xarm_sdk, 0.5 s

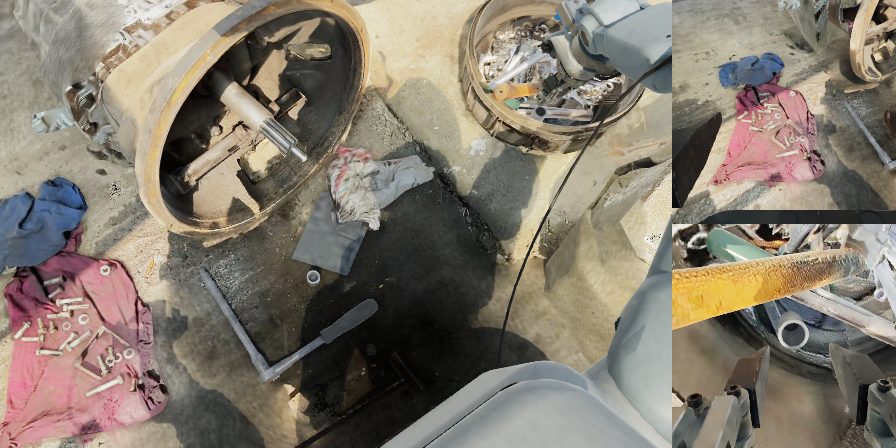R 396 -641 163, 6 -2 -100, -18 -98 1, 42. L 302 446 541, 74 -32 -59, -39 -92 1, 101. Camera 154 35 1343, 22 -15 -96, -56 -83 0
right.set_servo_cartesian([395.7, -640.7, 163.0, 179.5, -3.3, -10.5])
right.set_gripper_position(348)
left.set_servo_cartesian([301.8, 446.3, 541.3, 179.1, -54.2, -22.5])
left.set_gripper_position(850)

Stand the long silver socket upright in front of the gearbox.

right.set_servo_cartesian([397.1, -638.8, 146.1, 179.6, -2.1, -10.1])
right.set_gripper_position(347)
